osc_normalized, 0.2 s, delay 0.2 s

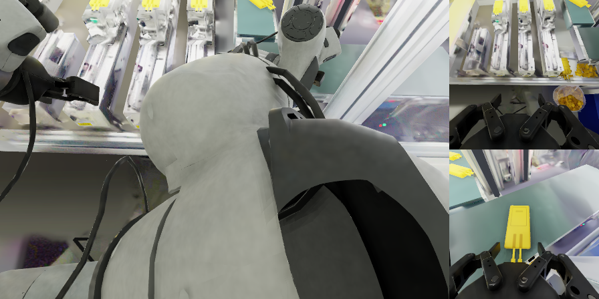R 578 -257 230, 50 -33 -80, -55 -84 1, 88. L 349 290 381, 46 1 -89, -3 -100 -3, 88. Camera 49 0 719, 48 -3 -88, -2 -100 2

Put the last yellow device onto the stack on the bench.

[0.001, -0.002, -0.005, 0.000, 0.000, 0.000, -0.99, 0.000, 0.000, 0.000, 0.000, 0.000, 0.000, -1.00]
